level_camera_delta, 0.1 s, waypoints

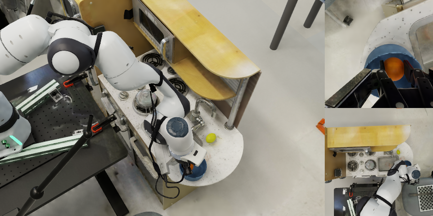R 95 1229 511, 14 99 4, -20 -1 98, 37. Camera 1363, 0 84 54, 100 0 0

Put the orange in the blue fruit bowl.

R514515500501500499463
